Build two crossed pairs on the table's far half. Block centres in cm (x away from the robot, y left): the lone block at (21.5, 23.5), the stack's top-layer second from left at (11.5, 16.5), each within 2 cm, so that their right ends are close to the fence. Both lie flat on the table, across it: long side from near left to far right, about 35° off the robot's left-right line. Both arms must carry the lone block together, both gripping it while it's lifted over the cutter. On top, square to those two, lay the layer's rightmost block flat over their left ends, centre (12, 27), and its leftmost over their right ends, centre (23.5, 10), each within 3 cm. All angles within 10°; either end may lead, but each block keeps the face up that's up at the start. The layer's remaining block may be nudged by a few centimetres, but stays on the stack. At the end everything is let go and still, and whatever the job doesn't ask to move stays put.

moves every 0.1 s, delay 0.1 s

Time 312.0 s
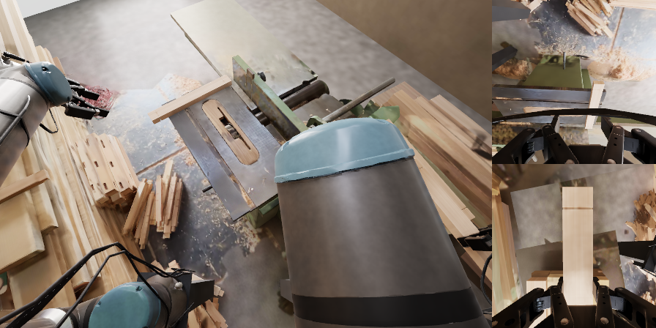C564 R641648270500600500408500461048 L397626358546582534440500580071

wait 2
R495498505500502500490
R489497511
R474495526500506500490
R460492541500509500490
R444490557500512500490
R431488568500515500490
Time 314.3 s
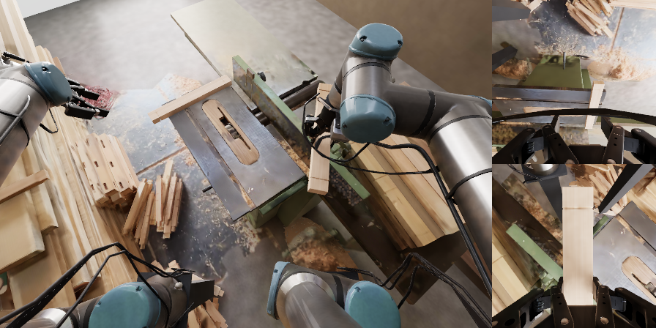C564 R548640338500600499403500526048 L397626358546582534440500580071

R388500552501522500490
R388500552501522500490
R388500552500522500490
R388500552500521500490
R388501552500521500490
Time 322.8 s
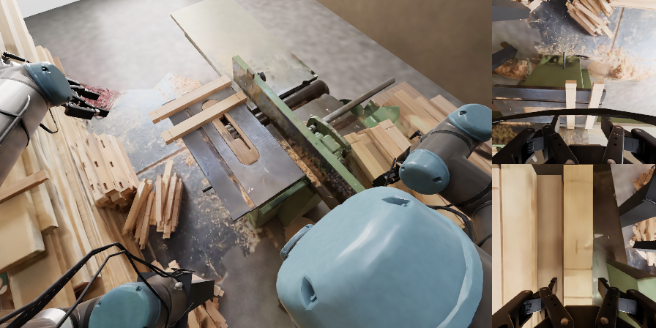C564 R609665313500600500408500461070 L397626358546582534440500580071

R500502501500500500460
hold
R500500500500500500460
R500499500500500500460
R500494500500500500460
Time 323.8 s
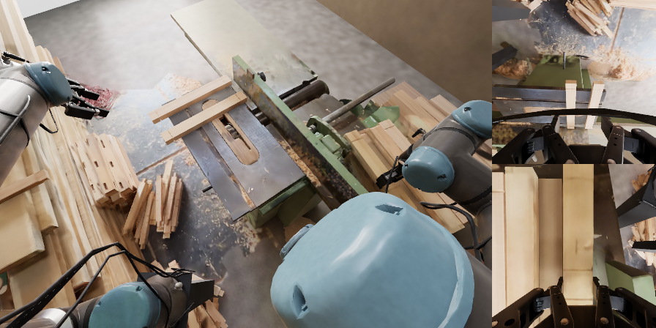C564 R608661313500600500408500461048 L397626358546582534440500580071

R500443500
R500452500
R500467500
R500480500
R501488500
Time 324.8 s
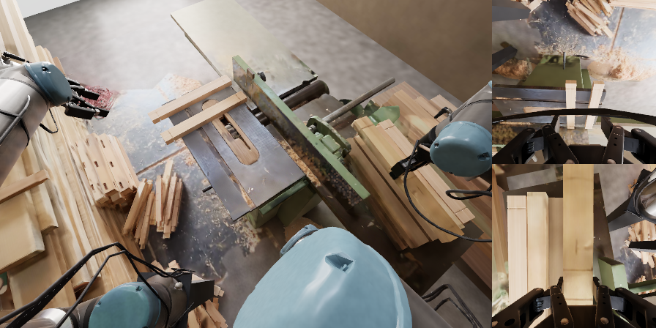C564 R608644313500600500408500461048 L397626358546582534440500580071

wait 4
R494500505
R488500510
R471498524500499500490
R456497537
R438495551500497500490
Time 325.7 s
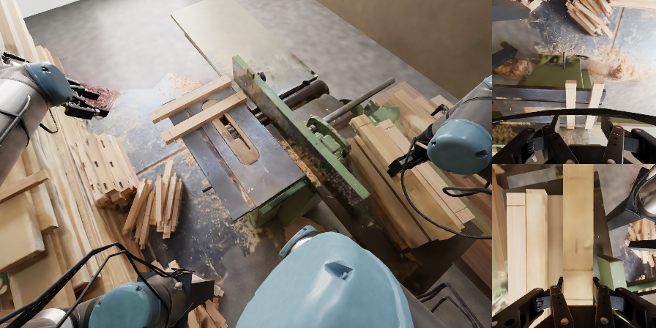C564 R604643317500600500408500461048 L397626358546582534440500580071

R425494562500497500490
R415494568500496500490
R410494572500496500490
R406495574500496500490
R405496574500496500490
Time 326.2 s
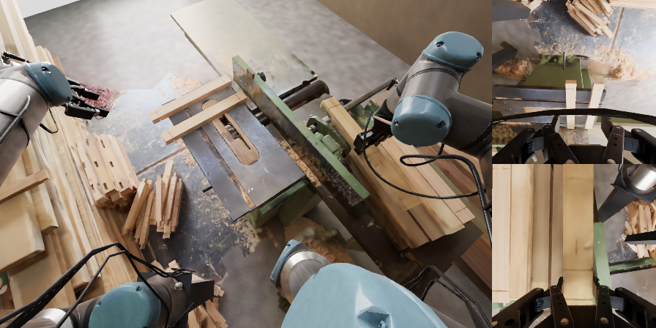C564 R584641334500600500409500458048 L397626358546582534440500580071

R403497574500496500490
R403497574500496500490
R402498574500496500490
R402499574500496500490
R401500573500496500490
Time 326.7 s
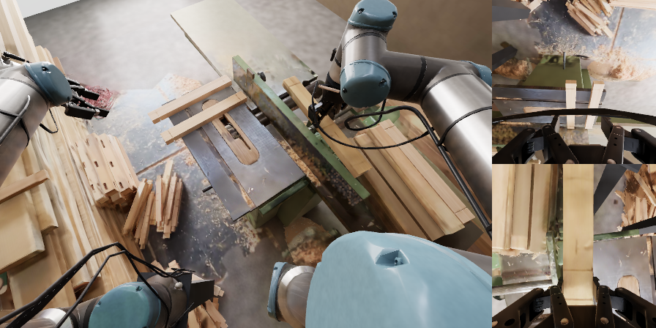C564 R556640356500600500411500454048 L397626358546582534440500580071

R401500572500496500490
R401501572500496500490
R401502571500495500490
R401503571500495500490
R401503571500495500490
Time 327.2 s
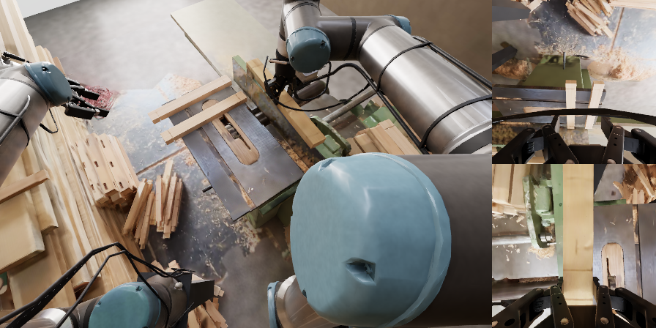C564 R526640378500600500413500450048 L397626358546582534440500580071

R401503570500495500490
R401503570499496500490
R401504570499496500490
R400504570499496500490
R405514568500496500490
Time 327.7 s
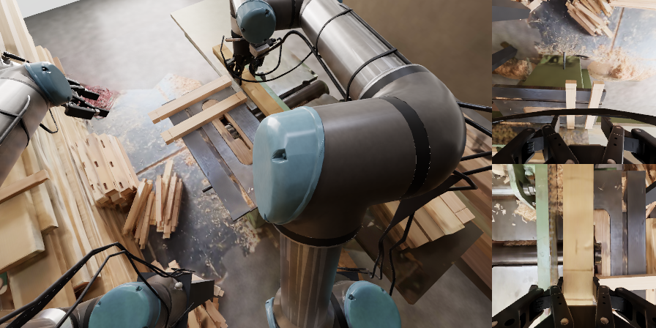C564 R494640402500600500416500446048 L397626358546582534440500580071

R410523567500496500490
R431545555500496500490
R451565545
R474580532
R491589522
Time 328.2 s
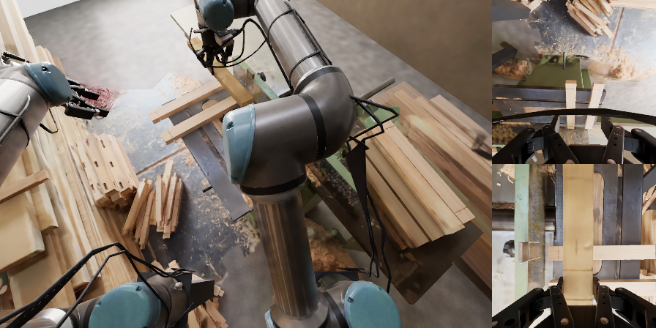C564 R472651419500600500418500442048 L397626358546582534440500580071

R500584515
R505578510
R506562506
R504547503
R503531501
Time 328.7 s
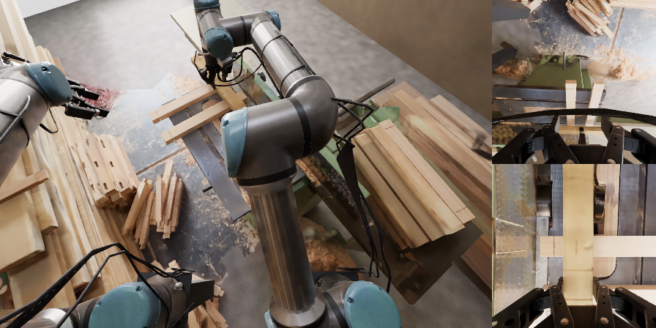C564 R472671423500600500419500442048 L397626358546582534440500580071

R501519500
R501511499
R500507499
R500505499
R500504499
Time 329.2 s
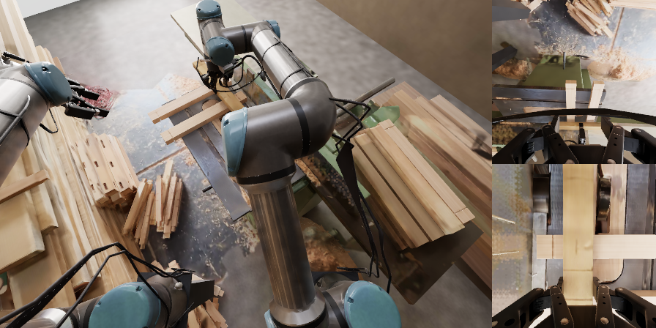C564 R473677423500600500419500442048 L397626358546582534440500580071

R500503499
R500502499
hold
hold
hold
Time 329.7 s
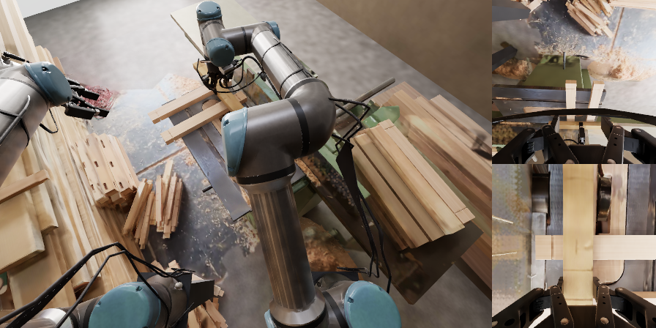C564 R473678423500600500419500442048 L397626358546582534440500580071

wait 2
R500499500500500500522
R500499500500500500522
R500499500500500500522
R500499500500500500522
R500491500500500500518
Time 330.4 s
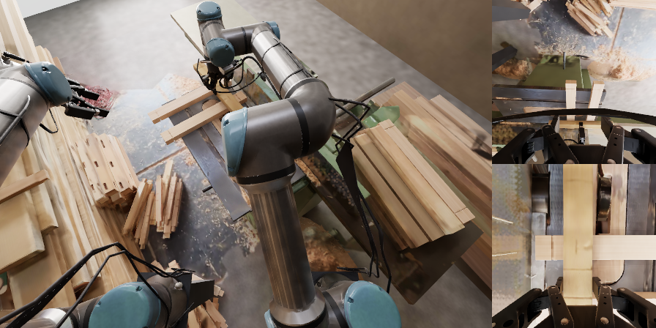C564 R473678423500600500419500442060 L397626358546582534440500580071

R500484500
R500462501
R500442501
R500420501
R500403500
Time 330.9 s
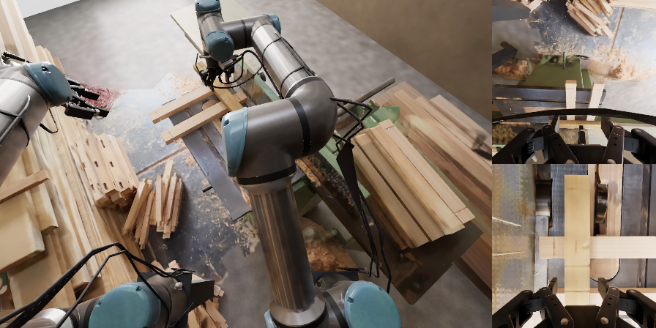C564 R473671423500600500419500442070 L397626358546582534440500580071

R518401495
R535404490500502500500
R562429483
R583452477500504500500
R598474472500504500500
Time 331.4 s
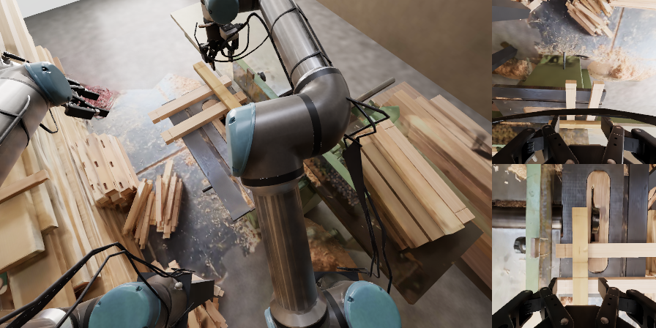C564 R482642421500600500418500443070 L397626358546582534440500580071

R607489470500504500500
R612497468500504500500
R614500467500505500500
R615502467501505500505
R615503467501505500505
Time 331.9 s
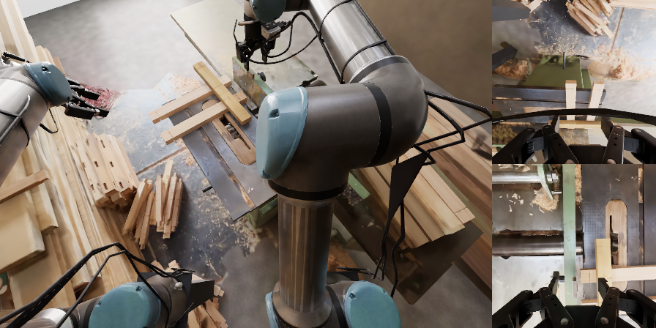C564 R512639414500600499416500446070 L397626358546582534440500580071

R615503467501505500506
R615503467500504500506
R614503467500504500500
R614503467500504500500
R614503467500505500500
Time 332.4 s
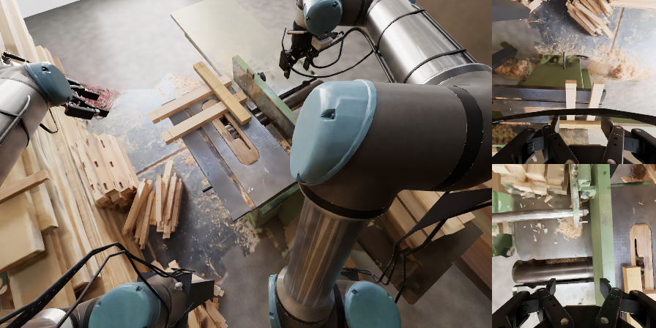C564 R547640404500600500413500451076 L397626358546582534440500580071

R614503467500505500500
R615503467500505500500
R615503467500505500500
R615503467500504500500
R615503467500504500500
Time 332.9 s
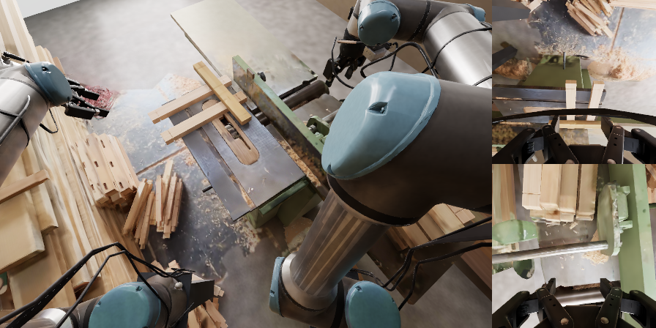C564 R585641394500600500410500456076 L397626358546582534440500580071

R614504467500504500505
R614506467500504500505
R603519470500504500506
R592531474500503500506
R568536480
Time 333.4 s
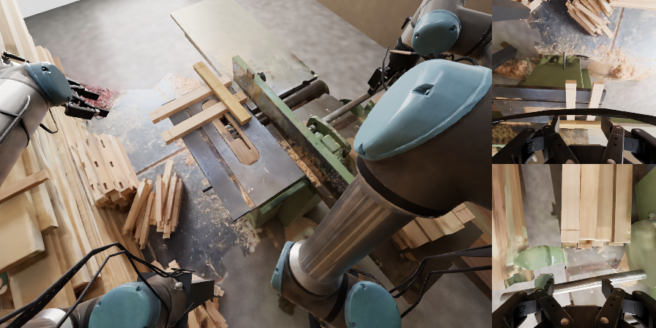C564 R615643386500600500409500459081 L397626358546582534440500580071

R548537486
R529527491
R516518495
R509511497
R504506498
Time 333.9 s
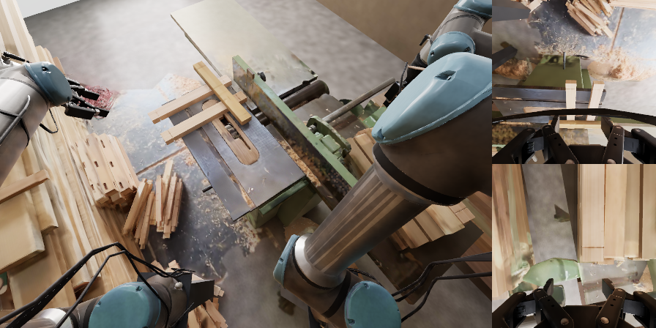C564 R629652382500600500408500460082 L397626358546582534440500580071

R502504499
R501503499
hold
hold
hold
